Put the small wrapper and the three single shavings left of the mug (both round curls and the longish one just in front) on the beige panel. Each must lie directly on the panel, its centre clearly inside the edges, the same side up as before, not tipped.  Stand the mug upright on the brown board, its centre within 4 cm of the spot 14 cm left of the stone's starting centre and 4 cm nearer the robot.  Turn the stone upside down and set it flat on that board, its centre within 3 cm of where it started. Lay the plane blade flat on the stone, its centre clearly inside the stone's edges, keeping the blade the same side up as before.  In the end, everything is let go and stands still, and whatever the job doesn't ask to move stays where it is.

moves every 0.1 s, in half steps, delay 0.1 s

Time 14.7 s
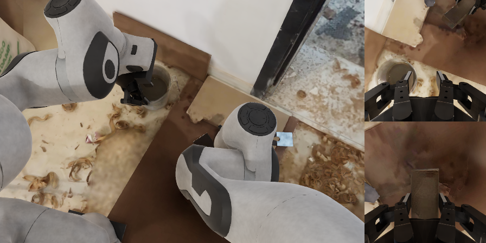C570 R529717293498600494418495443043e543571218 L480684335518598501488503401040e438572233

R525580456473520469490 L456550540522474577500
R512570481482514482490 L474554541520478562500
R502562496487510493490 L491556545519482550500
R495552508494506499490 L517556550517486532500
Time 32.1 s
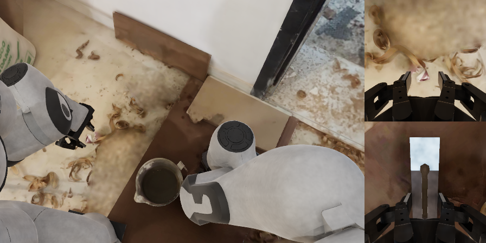C570 R529730294501600499412500453041e544572237 L432726320519598492460500408045e434571262

R494500519 L493506505
R494500515 L496504504
R497502508
hold
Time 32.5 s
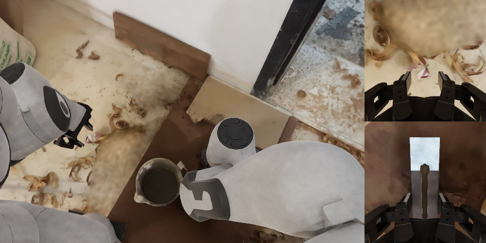C570 R528730297500600500412500453041e544572238 L431727321519598491460500409045e434572264

hold
hold
hold
hold
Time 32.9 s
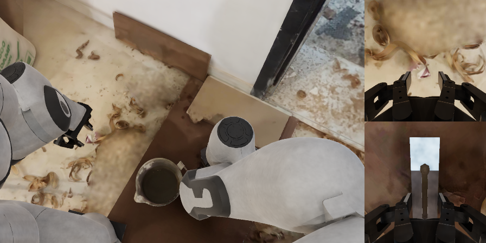C570 R528730297500600499412500453041e544573239 L431727322519598492459500409045e434572264

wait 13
L502500496
L502500496
hold
hold
hold
hold
hold
R498500500500500500519 L500508500
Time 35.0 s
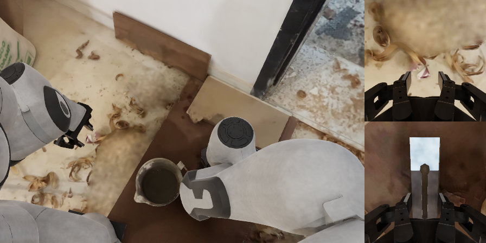C570 R528730296500600499412500453041e544572239 L431727321519598492459500409045e434572264

R498500500500500500519 L500514500
R498500500500500500518 L500530500
R498500500500500500510 L498546502
R500492500 L496550502
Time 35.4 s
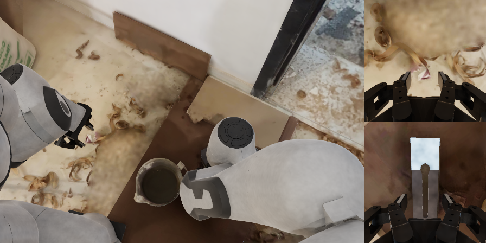C570 R528730297500600500412500453060e544572238 L432728321521597494461502408045e435572265

R500486498 L494550501497504506500
R504464496 L493538507497506506500
R509446495 L493526511498506504500
R526422497496494500500 L495518514498504504500
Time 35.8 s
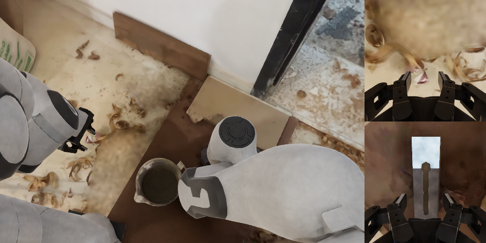C570 R528727297500600500412500453060e543572232 L432733319521598493461501408045e437573271

R542402502498488500500 L495514514
R570392503498478500500 L497512512
R590388501500470500500 L497512510
R614390490500462502525 L497512508498504502460
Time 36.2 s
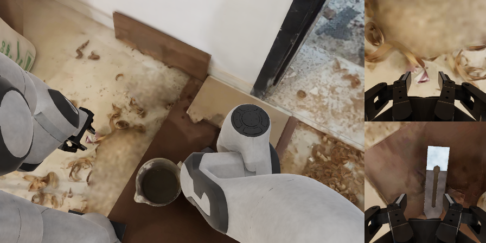C570 R537714299501600500417500444060e542571215 L431733320520598493461501408045e438574273

R633396480498456502525 L497510506498502502460
R647402461498450500522 L498506504500502502460
R653406446498448500514 L500502502500500502469
R647408439498448500506 L500500500500500500478
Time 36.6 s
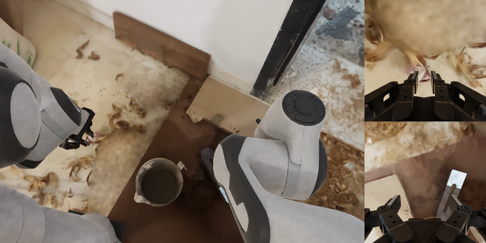C570 R558699297501600500433501425085e542575196 L431735321519598491459500409015e439575276

R641408436498448502500 L502498498500500500485
R636408448498448502500 L502496498500500500486
R633408460498448502500 L502496498500500500486
R620416470496456502500 L500488498
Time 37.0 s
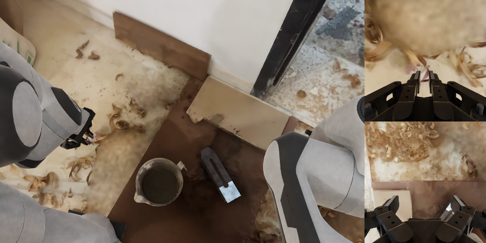C570 R579686289502600502456502410085e539580184 L431735321519598491459500409015e439575276

R605428477494462501500 L500480498
R578448482494472503500 L506458499
R558464486492478503500 L510438499
R535480488492488503500 L541424496
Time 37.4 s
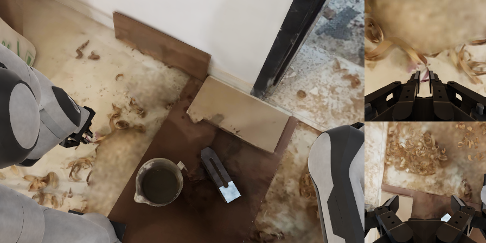C570 R592677287502600503472504404085e539581182 L430733323516598491457499410014e438574272

R523490490492494503500 L567414491501496494490
R515496492492498503500 L606426487501496494490
R513498491492498503500 L634438486
R513498491492500503500 L664460485498500498490
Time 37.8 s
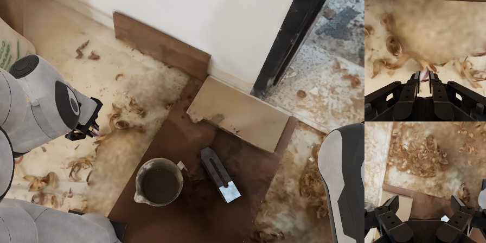C570 R593676287502600503475504403085e540581182 L443723325518598493458501409014e436571261

R513498491492500503500 L682478487
R513498493494500503500 L692490490496500498490
R510498497 L691496498
R506500499 L686500507498498500490
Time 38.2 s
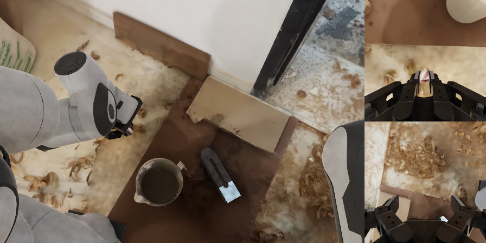C570 R594675286500600500475500403085e540580183 L472720323520598492455501411014e441571258

L683504515
L683508519498498504490
L685512523
L686514526498498504490
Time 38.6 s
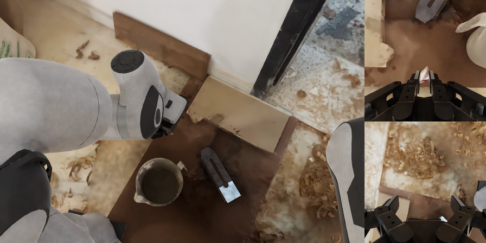C570 R595676286500600499475499403085e541579184 L501718323519598491453501412014e450573263

L686514528
L686516530
L686514532500498504490
L678516531
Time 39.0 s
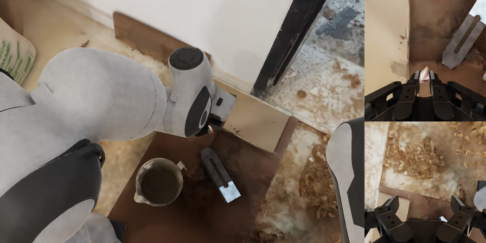C570 R595676286500600499475499403085e541579184 L530718325520598491452502412014e462577271

L670518530498500504490
L642524529495500506490
L616528528495498506490
L575536528497498506490
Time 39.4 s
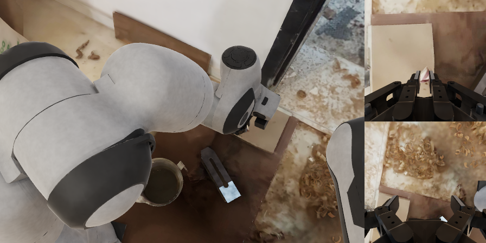C570 R595675286500600500475500403085e541579184 L555721326521597491450502413014e474584277

L544542525497498506490
L518540522497496506490
R496502498 L504534521499496506490
R496502498 L498522520501496506490
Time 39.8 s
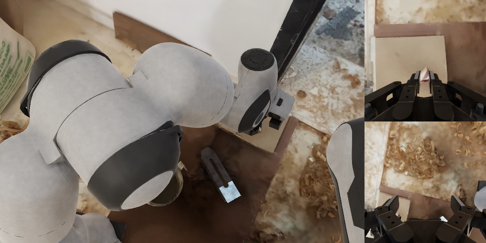C570 R595675286500600500475500403085e541580184 L561727326520597489450500413014e480589282

L498512520
L498502520
L498498520
L496496520
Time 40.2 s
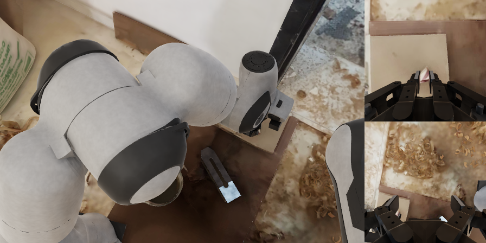C570 R595675285500600500475500403085e541580184 L561730326519597488450499413014e482591283

L496496520
L496496520
L496496520
L494496517
L495498514
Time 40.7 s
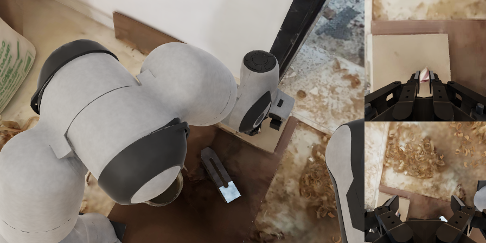C570 R595675285500600500475500403085e540580183 L561729328518598490451500413014e481591283

L495500508
L498500504
hold
hold
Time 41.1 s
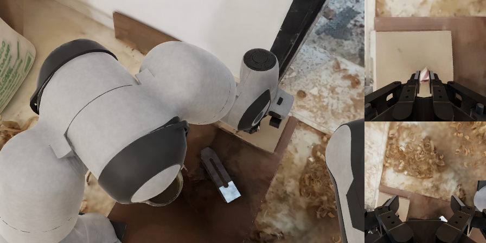C570 R595675285500600500475500403085e540580183 L560729329518598491452500412014e481591283

hold
L500500500498500500528
L500500498498500500528
L500500498498500500527
L500500498498500500518
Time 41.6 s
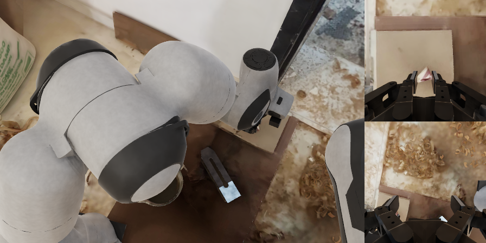C570 R595675285500600500475500403085e540580183 L560729329518598491452500412034e481591283

L500498496498502500509
L500498496
L500498496
hold
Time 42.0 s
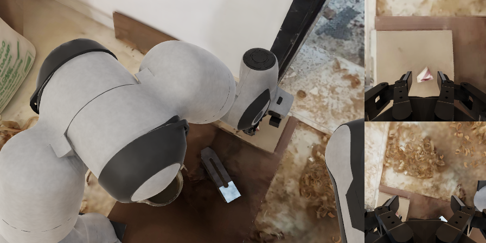C570 R595675285500600500475500403085e540580183 L560729329518598490452500412043e481591283

hold
hold
hold
hold
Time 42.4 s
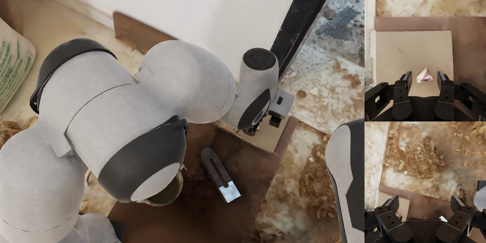C570 R595675285500600500475500403085e540580183 L560729329518598490452500412043e481591284

L500494500
L500488500
L496474500
L490460501
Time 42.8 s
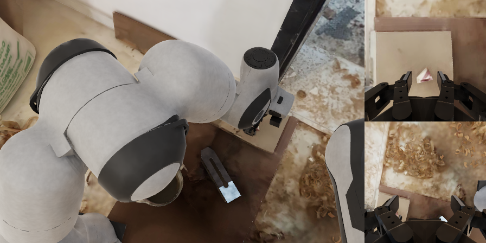C570 R595675285500600500475500403085e540580183 L561729329518598489452499412043e481590283

L466450502502500500500
L441442506
L397448507504500502510
L358456507504498504510
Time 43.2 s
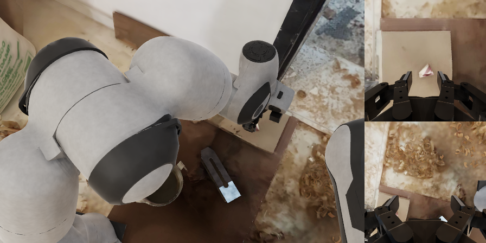C570 R595675285500600500475500403085e540580183 L557723331518598490452500412046e477587282

L324470508505498507506
L302478507505498509500
L294484507505498509500
L294486507507498507500
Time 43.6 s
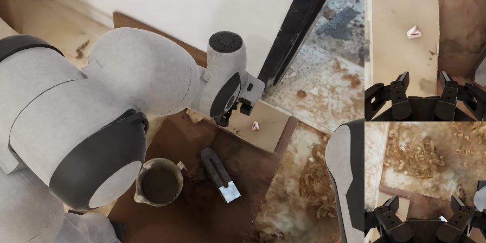C570 R595675285500600500475500403085e540580183 L532721335514598490453498412052e467581279

L298486507508498505500
L300486507510498505500
L304486510512498505500
L306488510512498505500
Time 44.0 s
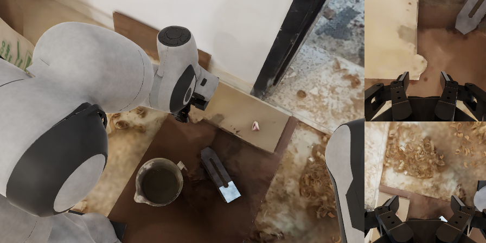C570 R595675285500600500475500403085e540580183 L503721339511599491455496411052e456577275

L308488508512498505500
L310490510512498505500
L312490510512498505500
L316492511512498505500
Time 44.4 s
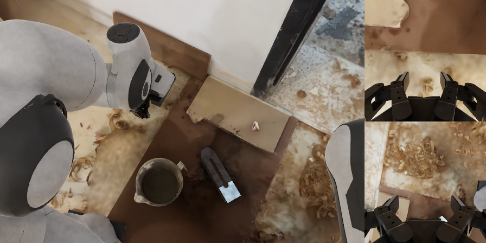C570 R595675285500600500475500403085e540580183 L473721342507599493457497410052e448574272

L318492511512500505500
L320494511512500505500
L322494511511500507500
L322496513509498507500
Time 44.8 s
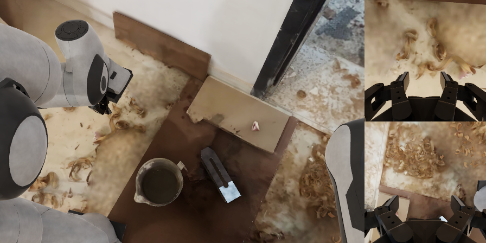C570 R595675285500600500475500403085e540580183 L444721346504600495458497409052e441573271

L336500513510500505500
L347506516510500505500
L378518517507500507500
L402532518507500507500
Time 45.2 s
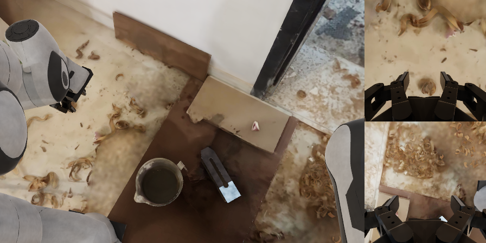C570 R595675285500600500475500403085e540580183 L420720347503600498460499408052e436574273

L440542516505502507500
L466548515
L485542510
L495534510
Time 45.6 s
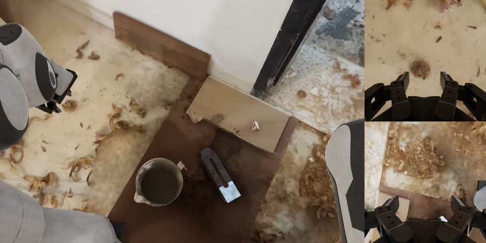C570 R595675285500600500475500403085e540580183 L412725348500600498459499409052e435576278

L499522510
L499512510
L497506508
L497504508
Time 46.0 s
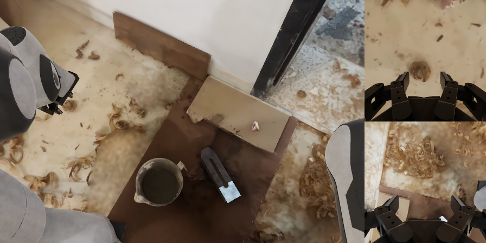C570 R595675285500600500475500403085e540580183 L412727348500600498459498409052e436577281

L497504506
L500504504
L500504500
L502504498
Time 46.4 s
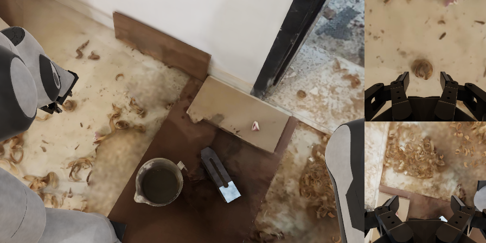C570 R595675285500600500475500403085e540580183 L411727349500600500459500409052e436577282

L502502496
L502500496
L502498496
hold
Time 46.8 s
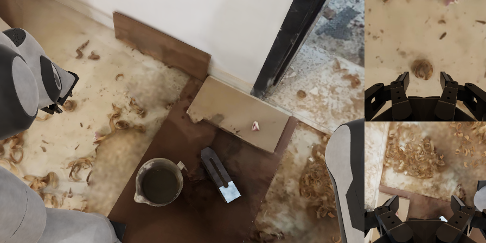C570 R595675285500600500475500403085e540580183 L412728349500600500459500409052e436577282

hold
hold
hold
hold
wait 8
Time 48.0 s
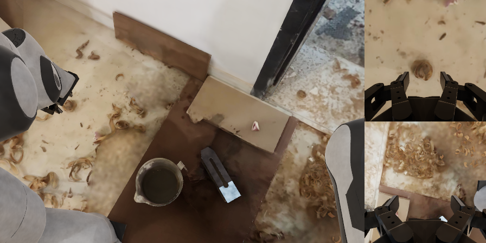C570 R595675285500600500475500403085e540580183 L412728349500600501459501409052e436577282

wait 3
L498508500
L500514500
L500530500
L500544502
L500548504
L496548504
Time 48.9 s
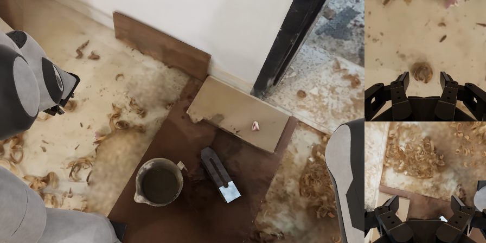C570 R595675286500600500475500403085e540580184 L413730348500600501459501409052e436578283

L493538505
L491526509
L491518511
L493514513
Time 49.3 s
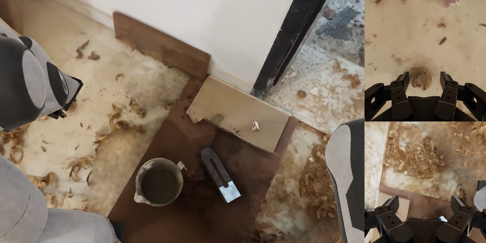C570 R595675286500600500475500403085e540580184 L413733347500600500459500409052e437579287

L493512513
L493512513
L493512511500500500460
L495510508498500500460
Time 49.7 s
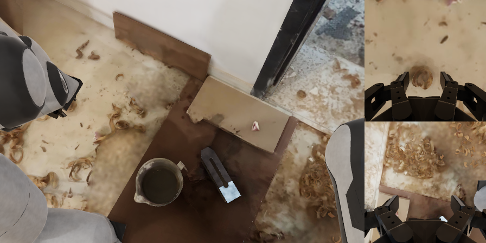C570 R595675286500600500475500403085e540580184 L412734349500600501459501409048e436580288

L498508504498500500460
L500504502500500500462
L502500500500500500472
L502498498500500500478
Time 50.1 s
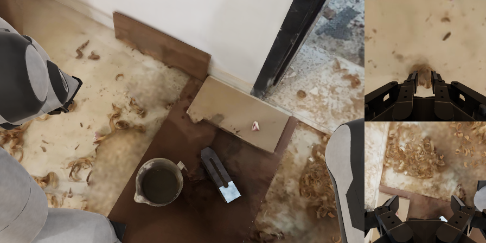C570 R595675286500600500475500403085e540580184 L412735349500600500459500409022e436581289

L502498498500500500478
L500498498500500500478
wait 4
L500490498
L500482498
L504460496
L508440497
L535424492
L562414484
